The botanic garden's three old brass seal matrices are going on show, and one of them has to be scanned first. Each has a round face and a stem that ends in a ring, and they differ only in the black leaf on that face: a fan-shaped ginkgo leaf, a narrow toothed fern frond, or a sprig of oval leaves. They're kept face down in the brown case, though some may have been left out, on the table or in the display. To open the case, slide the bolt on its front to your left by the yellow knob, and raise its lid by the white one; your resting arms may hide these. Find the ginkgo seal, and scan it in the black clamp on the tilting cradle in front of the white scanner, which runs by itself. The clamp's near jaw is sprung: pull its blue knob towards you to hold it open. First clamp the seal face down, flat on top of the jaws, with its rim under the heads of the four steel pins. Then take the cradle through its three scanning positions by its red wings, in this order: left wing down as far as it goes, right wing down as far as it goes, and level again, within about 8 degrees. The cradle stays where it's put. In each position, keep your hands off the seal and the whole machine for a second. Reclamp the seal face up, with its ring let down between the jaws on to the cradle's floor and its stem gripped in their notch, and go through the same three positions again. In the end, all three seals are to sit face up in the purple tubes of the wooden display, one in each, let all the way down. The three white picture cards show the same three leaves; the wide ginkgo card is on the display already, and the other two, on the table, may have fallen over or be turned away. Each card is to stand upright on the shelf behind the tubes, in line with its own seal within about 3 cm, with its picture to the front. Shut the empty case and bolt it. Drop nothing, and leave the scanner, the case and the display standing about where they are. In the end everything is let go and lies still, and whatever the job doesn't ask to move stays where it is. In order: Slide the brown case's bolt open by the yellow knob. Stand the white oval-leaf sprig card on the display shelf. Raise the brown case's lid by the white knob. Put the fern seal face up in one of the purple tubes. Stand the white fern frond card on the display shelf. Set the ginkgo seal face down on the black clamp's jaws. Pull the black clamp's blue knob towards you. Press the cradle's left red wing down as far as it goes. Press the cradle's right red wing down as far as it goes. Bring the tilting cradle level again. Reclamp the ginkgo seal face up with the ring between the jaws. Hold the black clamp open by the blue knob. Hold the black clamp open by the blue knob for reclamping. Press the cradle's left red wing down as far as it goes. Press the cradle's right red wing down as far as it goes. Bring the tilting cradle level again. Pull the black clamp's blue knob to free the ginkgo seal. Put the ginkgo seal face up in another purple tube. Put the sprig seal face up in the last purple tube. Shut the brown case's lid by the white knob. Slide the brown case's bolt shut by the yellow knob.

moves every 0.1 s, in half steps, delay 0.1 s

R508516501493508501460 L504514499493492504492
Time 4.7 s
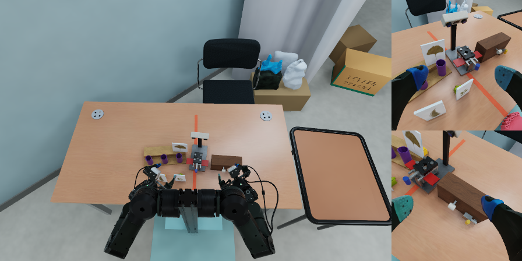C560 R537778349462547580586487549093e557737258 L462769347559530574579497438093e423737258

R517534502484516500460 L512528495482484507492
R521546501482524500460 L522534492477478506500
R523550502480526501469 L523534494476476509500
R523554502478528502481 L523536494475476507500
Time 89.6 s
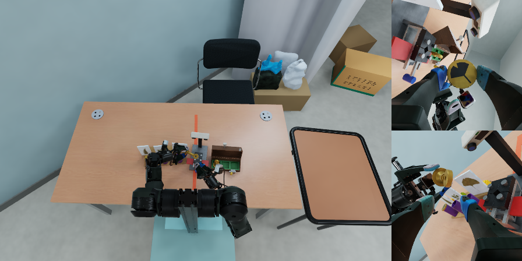C560 R498785360444497583550578537035e543755277 L486780377583540540529409531040e450759303

R505528488509504480500e518498509 L511502501527512527490
R500528487511500475500 L513502500527514527490e475498498
R504524492512504477500 L511502501529514526490e469498497
R504524492512504477500 L510504497527514527490
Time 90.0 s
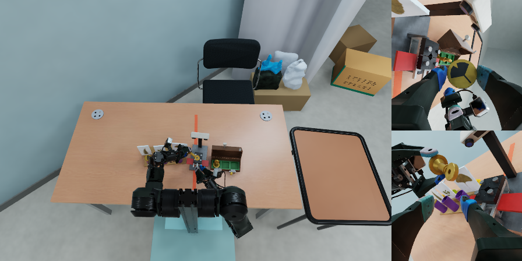C560 R498790358446498584562567542035e544755277 L489780377578547541547412510040e447759302

R501526489511504478500 L513504497527512527490
R500524490511504478500 L513502500529512526490
R501524492511504478500e503502510 L513500500529514526490
R502524493511504478500e502502512 L511500501527514527490e477496503
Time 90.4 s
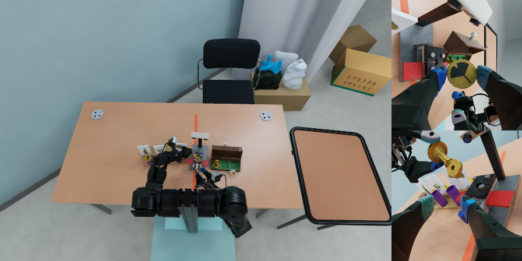C560 R499795356448499586573553544035e543756278 L491781377573553543563423490040e445759302

R500524490512502477500 L511500501529512526490e477496503
R505526491512504477500 L511500501530512527490
R500524490511504478500 L515496503530514524490
R501524492511504478500 L514498501527514524490
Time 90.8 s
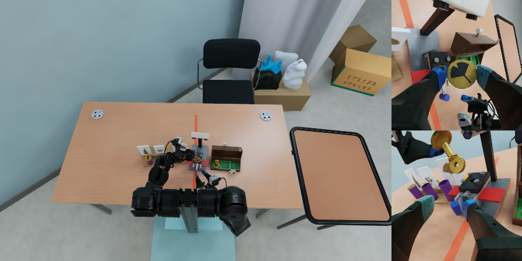C560 R500799354451500587581536546035e542756280 L494782376567558547574439470040e442758302

R501524492511502478500 L511498504529514526490
R501524492512502477500 L512494505532514526490
R501522492512504477500 L515492506530514524490
R501522492511504478500 L515492503529514523490
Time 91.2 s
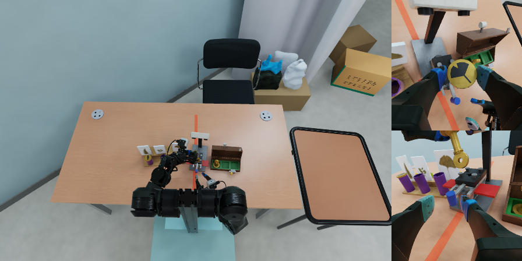C560 R500804352453500588587519546035e539757282 L496783376560561551579461454040e440758302

R501518492509502482500 L512492505528512521490
R500512497507502489500 L508494506520508515490
R500512497505502491500 L508494506520508515490
R500512497507502486500 L508492506525510518490
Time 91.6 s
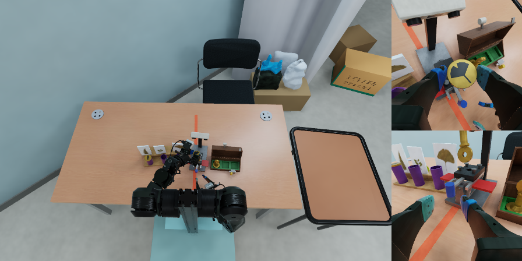C560 R501807350455500589589508545035e537758283 L498783375556561556580479443040e440758303

R500510497505500488500 L509492505521510516490
R500504500503500495500 L509492505520510515490
R498500501 L509492508524510517490
L505494506516506510490
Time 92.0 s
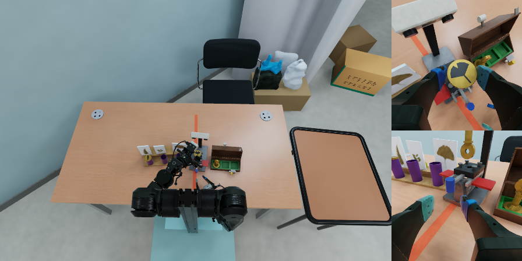C560 R501809349456500590590502544035e535758285 L500783376552560560576498436040e439758304

L502494506508502504490
L499492508
L499492508
L498494507
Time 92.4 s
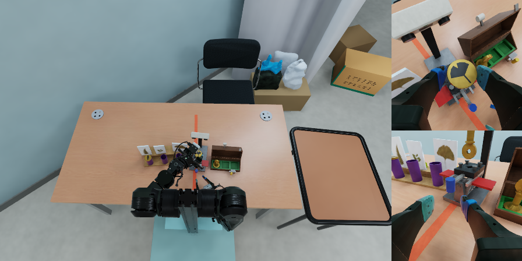C560 R501809349456500590590501544035e535758285 L501783375552560561576500435040e439757304

L498494507
L499494506
L500496503
hold
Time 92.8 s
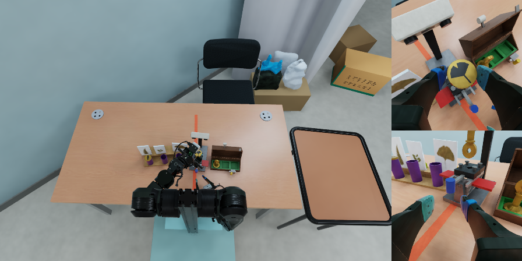C560 R501809349456500590590501544035e535758285 L501782376552559562576502435040e439757304

hold
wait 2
R495500512 L499508498503500497490
R489500525 L497516497506500498490
R482498538 L494528492504500499490
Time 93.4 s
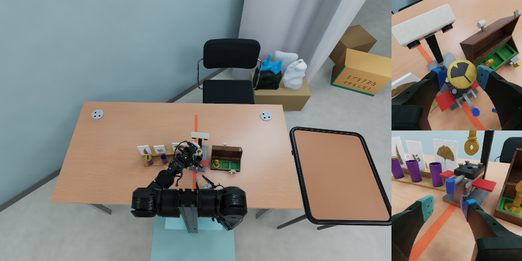C560 R500809351456499590590501544035e534758287 L501781377553556564576503435040e439757304

R479500543 L494530489504500499490
R481500536 L496520493
R486500530 L499512493
R493504514497500500465 L499506496
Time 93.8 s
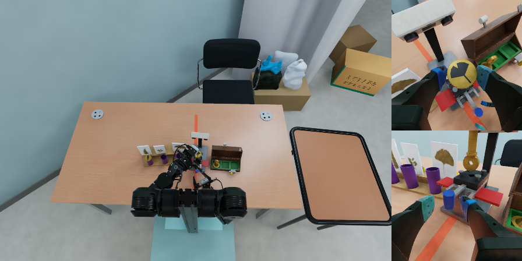C560 R496808358456499590590500544035e531759292 L500785376553554566576505435040e438758301

R497502505497500500465 L500504497
R499502498498500501479 L500504497
R497504497498498501483 L500504497
R497502497498498501483
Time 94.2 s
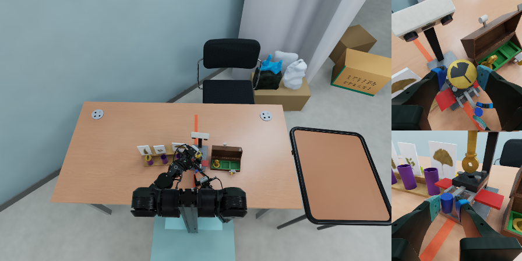C560 R496808360457499590590500543018e530759293 L500785376553554566576505435040e438758301

R497502497497498500483
R497504484
R494502471
R493502459
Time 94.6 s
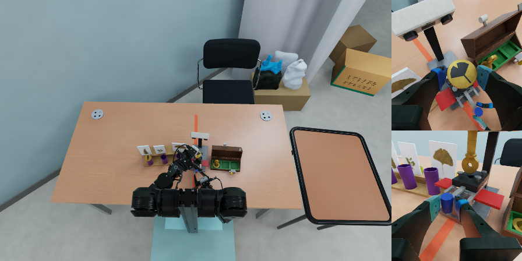C560 R496808359457500590590500543018e530759292 L500786376553554566576505435040e438758301

R492502455
R495504468 L500514500
R495504481 L500526500
R495502488 L499538498
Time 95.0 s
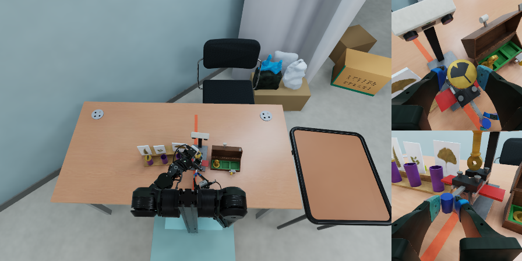C560 R496808355457500590590501543018e531759289 L499788376552554566576505435040e438758301

R495502488 L500542497
R495502488 L503538500
R495502491e508500506 L504534502
R496502493e509500508 L504526505
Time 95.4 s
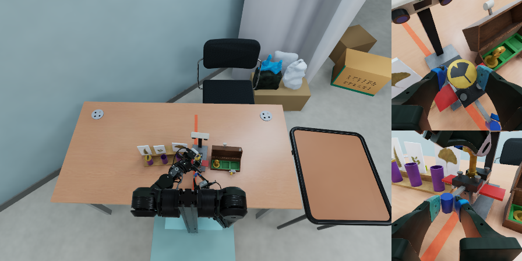C560 R495808354457499590590501543018e531759288 L499795376552554566576505435040e439758301

R494500499 L502512506
L506504511
L506502513
L506504513
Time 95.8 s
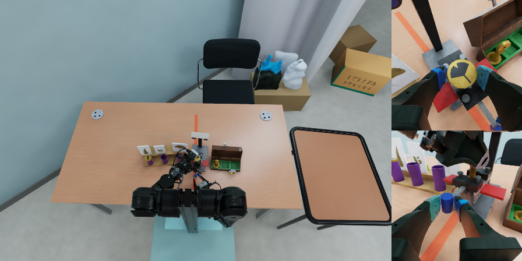C560 R495808353456499590590500544018e532759289 L499799376552555565576505435040e440758302

L505504512
L505504509
L504508505
L503508503
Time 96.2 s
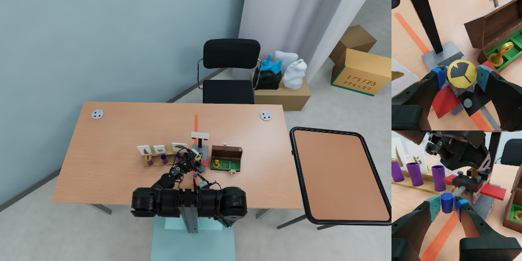C560 R495808353456499590590500544018e532759289 L500800378553553566576505435040e441758303

L498506501
L498506501
L497506500
L497506500
L497506500
L497506500
L497506500
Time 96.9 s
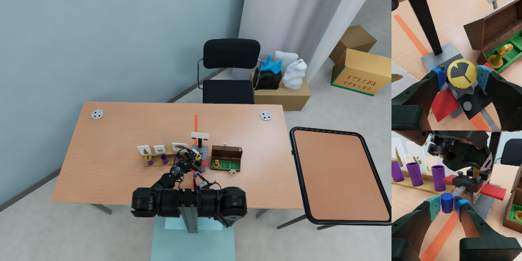C560 R495808354456499590590500544018e532759289 L500800378554553566576504435040e441758303

L499506498
L497504500
L499504498
L497506500
L499504498
R501500507 L499504498
R501500514 L497506500
R501500520 L497504500
R502500522 L497504500
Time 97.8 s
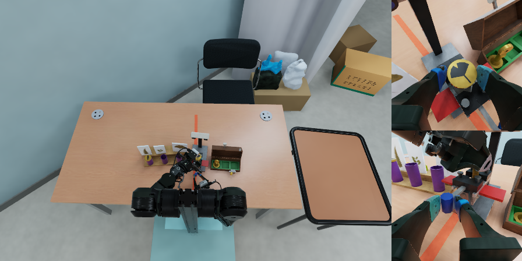C560 R496808355456499590590500544018e532759290 L500800378554553566576505435040e441758303

R500500513 L499504498498500501516
R501500504 L499504498498500501516
L497504500498500501513
hold
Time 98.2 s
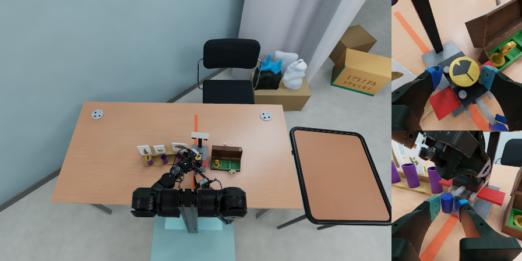C560 R496808357456499590590500544018e532759292 L500801378552554566576505435054e441758304

hold
hold
hold
R501500504
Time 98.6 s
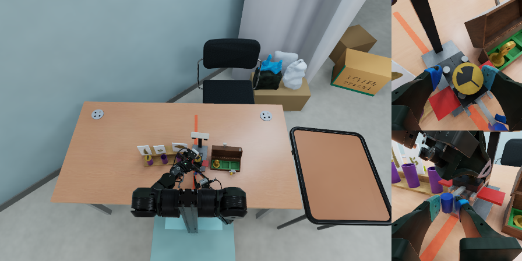C560 R496808357456499590590500544018e532759292 L500801378553554565576505435054e441758304

R501500507
R500500510
R502500512
R501500507500500500517
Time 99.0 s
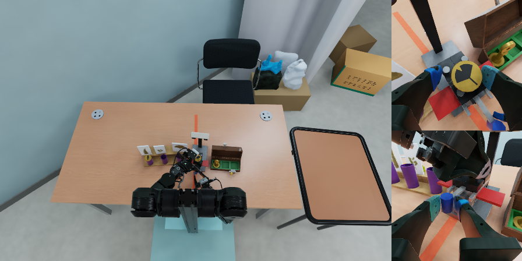C560 R496808358456499590590500544018e532759293 L500801378553554565576505435054e441758304

R501500504500500500517
R500500503501502502513
R509496508503506500500
R512496508
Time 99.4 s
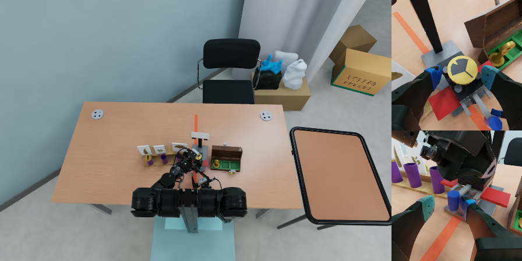C560 R494809358454500589589501546034e531759294 L500801378553554565576505435054e441758304

R512496508
R512496505
R516494492 L491486489
R523498478 L482474478
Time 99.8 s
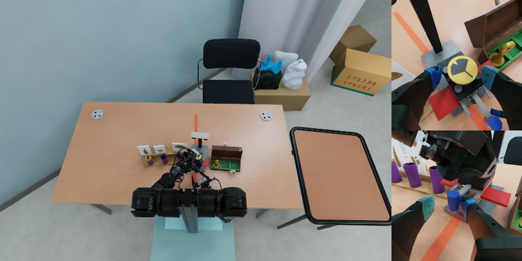C560 R494809358454500589589501546034e532759293 L500800378553554565576505435054e441758303

R534492475490504500466 L466474471497498490460
R540486483482506500466 L452480470492494481460
R534468511478508502480 L448502483490494475460
R526464535473508504500e562480478 L454520494489496468479
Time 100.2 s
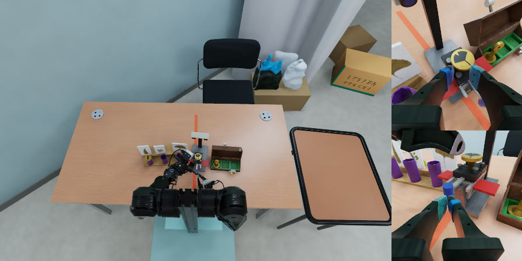C560 R500808354456510589590506544000e540757285 L494795373558550564576495435012e435757298

R524456548474508506500e555482494 L467544507488494476500
R522458546474506503500 L479560512490494485500
R521458548473508504500 L490560510494496492500
R528458550471508503500 L491556508
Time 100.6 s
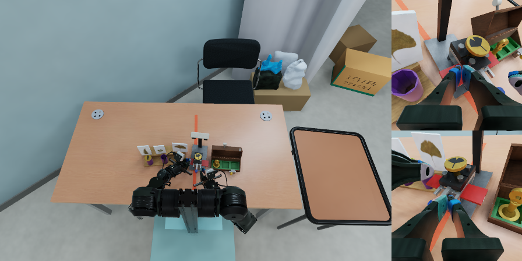C560 R503803361459530586591517538000e550754283 L488803374564544563576479439000e434757298

R524462545478506502500 L487550503
R521464542486506501500 L483542501
R515480524493506501500 L484542500
R511486517 L489542499
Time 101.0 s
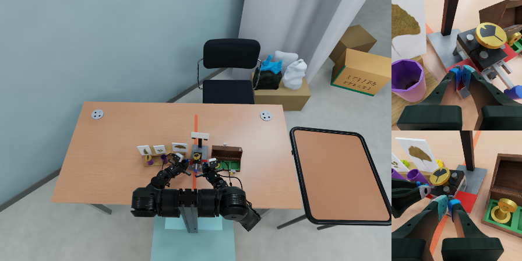C560 R506798367461544581592524532000e553753285 L487810376564542564576477439000e437757303

R508494509 L496538498
R508494506 L500536497
R505490509 L502526496
R502488509 L502516493
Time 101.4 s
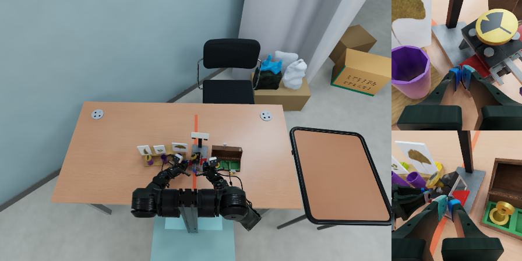C560 R507797367461544581592524531000e554753285 L485815377563542565577478440000e440757306

R498486510 L500500487
R496486508 L496488483
R496486508 L493476479
R497490505 L487474487
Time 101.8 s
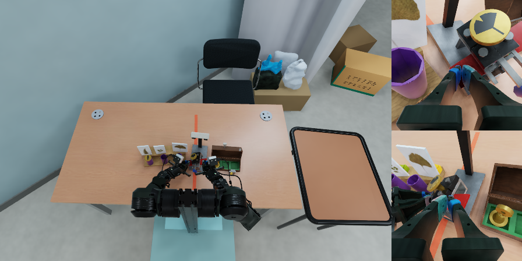C560 R506795368462544581592524530000e554753285 L486814375564544563576478438000e439757305

R498490507 L486474493
R499492506 L491478492
R499492506 L489484493
R498496504 L492492496
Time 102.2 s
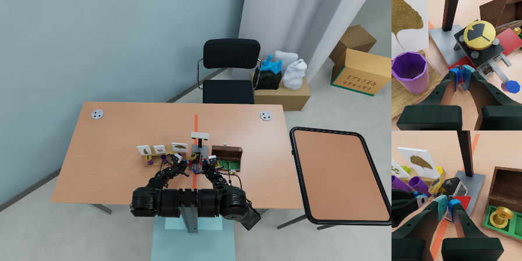C560 R506794369462544582592524530000e554753285 L485809374564544563575478438000e434757300

R498494504 L492494496
R497492505 L491492495
R495492504 L491490495
R495492504 L490488498
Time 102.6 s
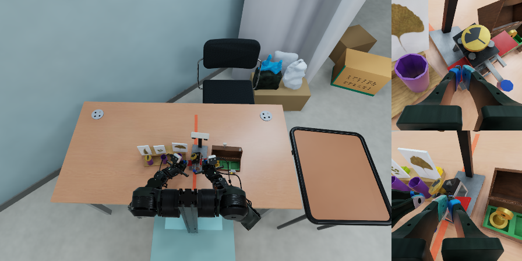C560 R506794369462544582592524530000e554753286 L484807373564544563575478438000e433756299

R495494504 L493494498
R498496504 L493500498
R498496504 L495504497
R498496504 L493504498
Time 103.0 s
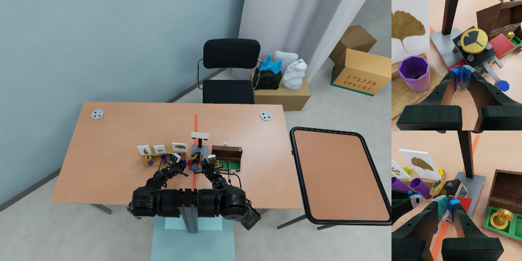C560 R505793369462544582592524530000e553753286 L484806373564544563575478438000e432756298

R500496503 L494502499
L494502499
L496502498
hold
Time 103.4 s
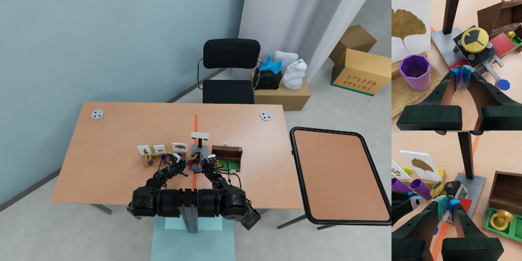C560 R505793369462543582592524530000e553753286 L483806373564544563576478439000e432756298

hold
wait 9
R495514507 L503496500
R490526513 L506490501
R491544518 L508486501
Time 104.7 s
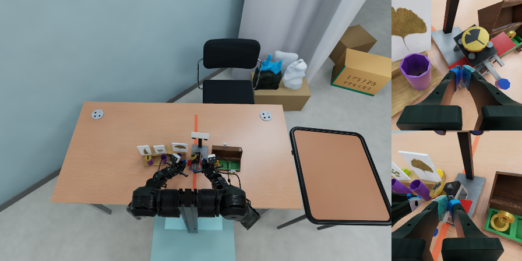C560 R505794370463543582593524529000e552753287 L483805373564545563576478439000e432756297

R492554519 L507484499
R510560510 L507486499
R526556497 L507486499
R537556488 L507486499
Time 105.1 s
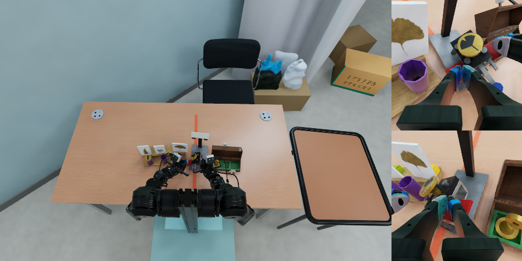C560 R504802373461541583592525531000e548756291 L484803372564545563576478439000e431756297

R544564482493502495500 L508486501
R540558480492502496500 L508486501
R533550481493502495500 L510486500
R524542488493502495500 L510486500
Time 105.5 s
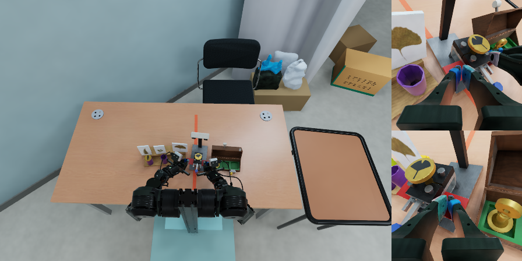C560 R509810372461540583592525531000e548756292 L486800372564545563576478439000e431756296

R519542495493500495500 L510486500
R505540496 L510486500
R499538496 L510486500
R496526493 L510486500
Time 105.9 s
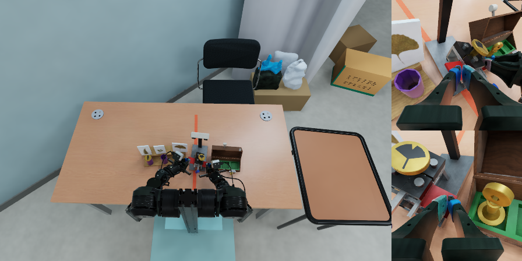C560 R512816372463541583593524530000e546756294 L488797372564545563576478439000e431756295

R498518491 L511486501
R497504484494498499500 L513488500
R501490479494498499500 L513486500
R504480476 L512488498
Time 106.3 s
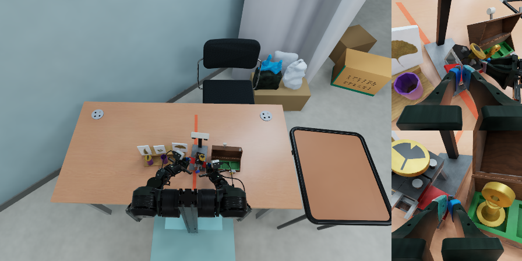C560 R511816372463542583592524530000e546756294 L488796373563545563576479439000e431756295

R512476483 L510490500
R512476490 L510494500
R510480490 L510494500
R510486490 L510494500
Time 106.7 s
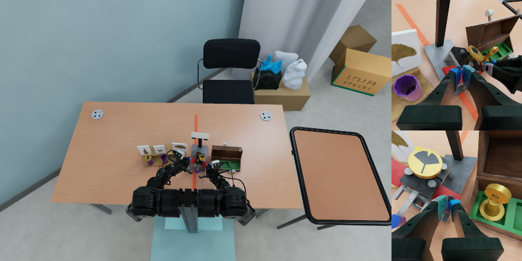C560 R512811369461542582592524531000e550755290 L489794373563545563576479439000e431756295

R509494492 L507496499
R508494494 L510494500
R509492492 L510492500
R511490491 L513492500
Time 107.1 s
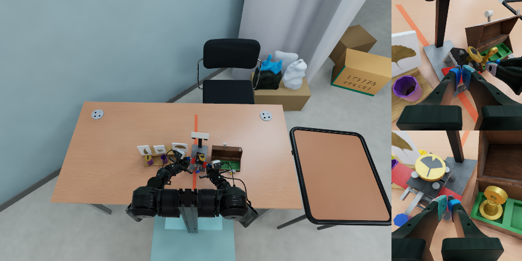C560 R512809368461542582592525531000e551754288 L490794373563545563576479439000e431756295

R511490491 L513492500
R508494494 L510494500
R507500496 L507494499
R507504496 L506498501
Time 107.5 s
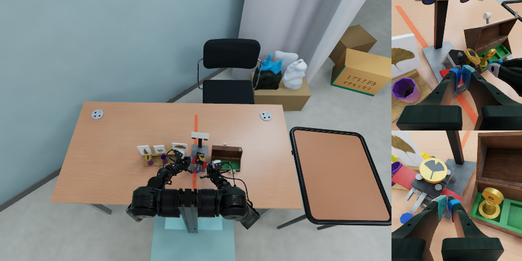C560 R513807367461542582592525531000e553753287 L490793373563545563576479439000e432756295

R507504496 L506498501
R507504496 L506498501
R507504496 L507498499
R504504499 L504498499
hold
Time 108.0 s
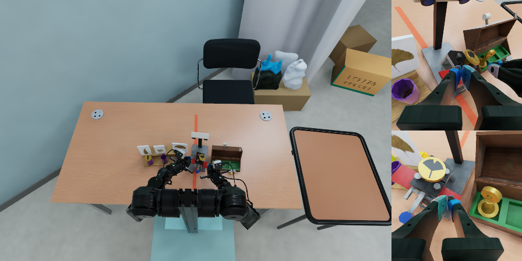C560 R513807367462542582592524531000e553753287 L491792373563545563576478439000e432756295

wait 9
L509514505
L516530510
L519548513
L514552514
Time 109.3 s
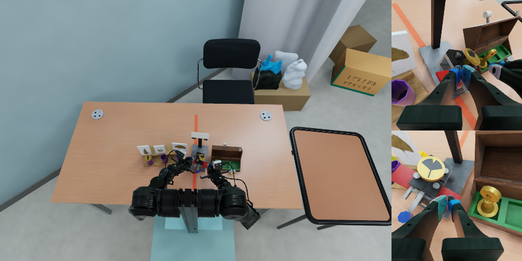C560 R513807367462543582592524530000e553753287 L493796374563544563576477439000e434757297

L510538510
L494530505
L481528502
L474534500
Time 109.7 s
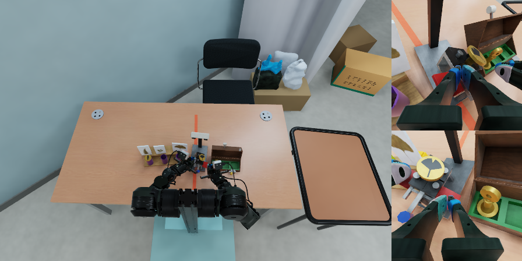C560 R513807367462543582592524530000e553753287 L495802376565542563575477439000e438758300

L477532498
L482526497
L482526497497500505500
L482526494497500505500
